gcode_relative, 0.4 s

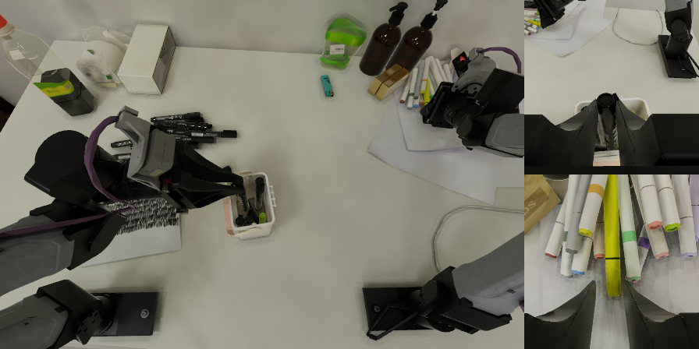R 466 -457 27, 84 -12 -53, -14 -99 0, 26. L 196 38 199, 5 -100 3, -100 -5 3, 17. Camera 53 0 564, 39 -1 -92, -2 -100 1

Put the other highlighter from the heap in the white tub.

T1 G91 G1 X0.3 Y-0.3 Z0.5 A-0.1 B-0.1 C0.2 S27.1
T2 G91 G1 X-0.5 Y-0.1 Z-14.3 A0.0 B-0.1 C-0.1 S0.0
